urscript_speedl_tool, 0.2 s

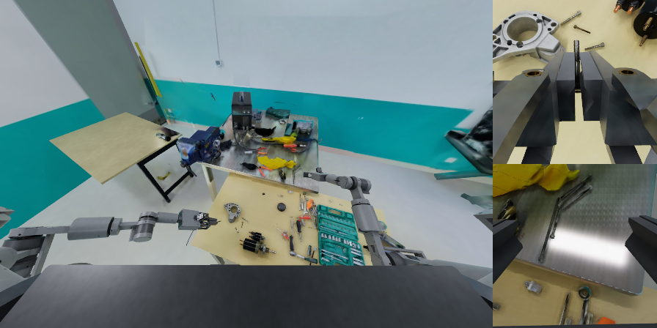R 445 736 638, 0 67 74, 100 2 -1, 74. L -196 817 337, 67 71 22, 31 0 -95, 4. Base. Camera 959, -1 71 71, 100 1 0

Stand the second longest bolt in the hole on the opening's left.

speedl(in_tool([0.000, 0.000, 0.000, 0.00, 0.00, 0.00]), a=5) # right
rq_move(0) # right
speedl(in_tool([-0.005, -0.004, 0.001, 0.01, -0.03, 0.06]), a=5) # left
rq_move(255) # left
set_base([0.000, 0.000, 0.00])
